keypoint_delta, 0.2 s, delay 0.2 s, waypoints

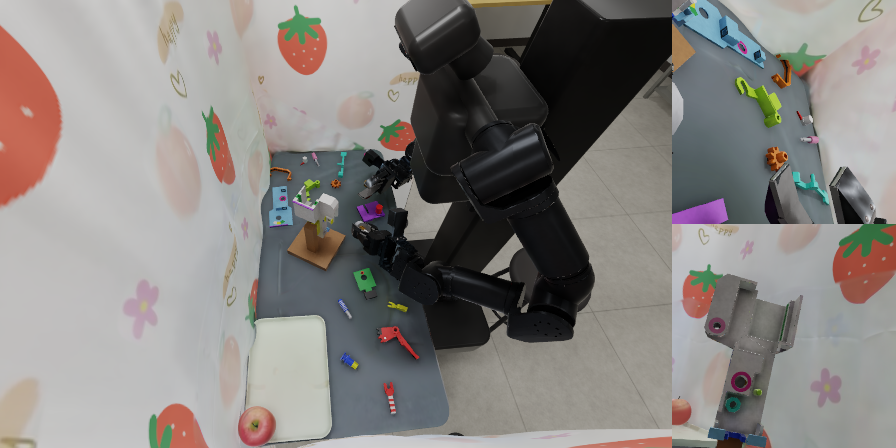R 99 814 692, -68 -26 -69, -31 95 -6, 48. L 77 839 555, -51 37 78, 85 38 37, 40. Camera 956, 0 83 56, 100 0 0

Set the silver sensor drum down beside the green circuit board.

R500501500498504498502496498 L489484498493543459558573496
